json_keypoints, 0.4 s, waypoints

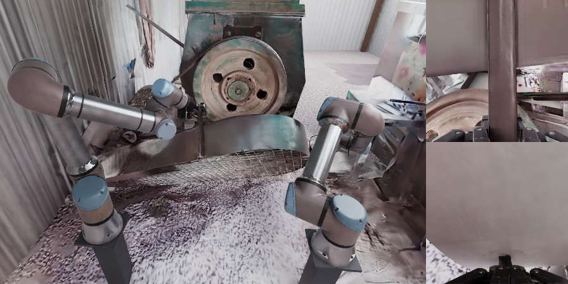R 624 -397 438, -19 92 -35, 89 31 34, 0. L 480 108 812, 63 -41 -66, 23 91 -35, 33. Camera -596 -49 1368, 83 8 -55, 9 -100 1
{"right": {"points": [646.2, -506.8, 480.3, 614.7, -399.7, 435.0, 632.4, -393.5, 441.8]}, "left": {"points": [404.5, 157.9, 890.5, 486.6, 132.6, 802.7, 474.2, 84.4, 821.0]}}

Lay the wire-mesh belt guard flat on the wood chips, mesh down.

{"right": {"points": [652.8, -503.2, 445.4, 619.0, -396.2, 401.7, 636.9, -389.8, 408.0]}, "left": {"points": [413.0, 144.8, 882.6, 491.5, 104.3, 800.8, 486.6, 86.1, 807.6]}}
